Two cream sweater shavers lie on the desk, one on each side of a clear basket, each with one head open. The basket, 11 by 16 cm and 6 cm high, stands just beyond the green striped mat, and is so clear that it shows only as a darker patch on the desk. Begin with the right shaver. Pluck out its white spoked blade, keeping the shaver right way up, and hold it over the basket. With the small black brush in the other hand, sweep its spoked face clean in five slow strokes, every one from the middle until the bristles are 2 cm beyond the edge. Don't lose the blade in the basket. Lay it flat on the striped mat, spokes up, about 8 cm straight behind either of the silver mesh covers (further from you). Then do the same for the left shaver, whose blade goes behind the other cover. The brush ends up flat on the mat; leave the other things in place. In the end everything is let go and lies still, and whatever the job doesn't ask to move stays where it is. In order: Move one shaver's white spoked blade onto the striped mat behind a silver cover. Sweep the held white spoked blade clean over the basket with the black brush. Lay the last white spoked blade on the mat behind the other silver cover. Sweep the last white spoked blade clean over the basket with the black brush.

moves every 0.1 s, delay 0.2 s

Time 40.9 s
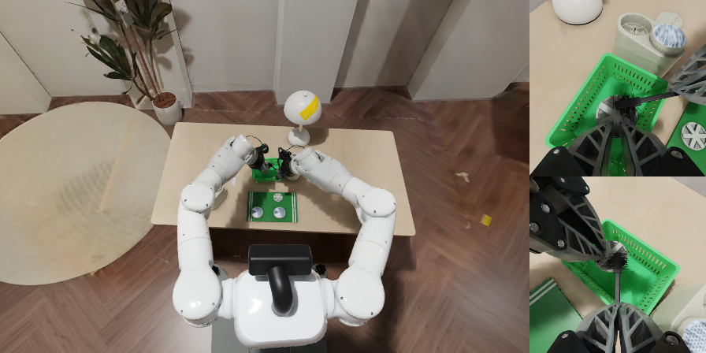C559 R521783432460583538570501571004e592705346 L506786439540588526555500417006e452706352

R512500497
R512500497
R512500497
R507500498
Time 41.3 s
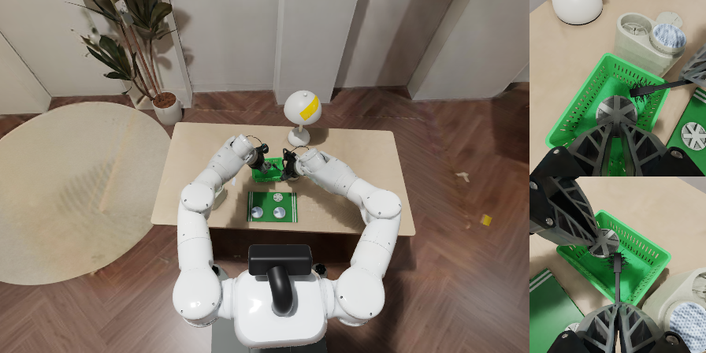C559 R526784430461584538570501571004e595705345 L506786439540588526555500417006e452706352

R506500498
R506500498
R508500498
R504495499
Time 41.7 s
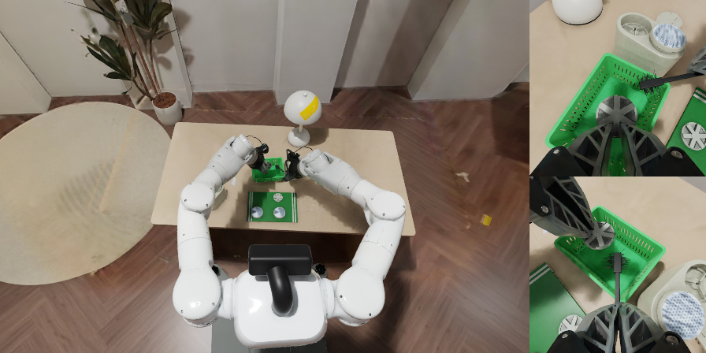C559 R530784429461584538570501571004e597704343 L506786439540588526555500417006e452706352

R501490499
R499492500
R499496501
hold
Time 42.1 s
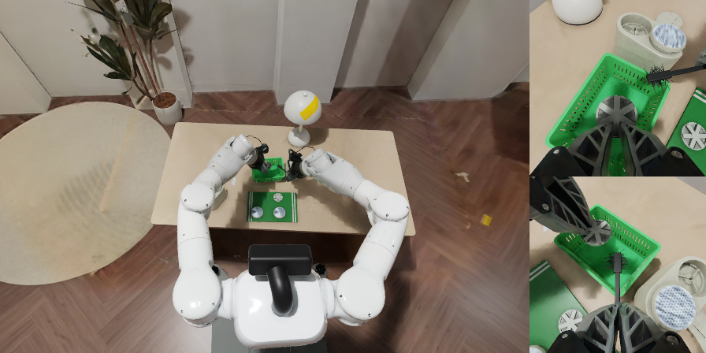C559 R531782429461584538570500571004e599703343 L506786439540588526555500417006e452706352

hold
R486494504
R473488507500500499497
R477489505
R479497506
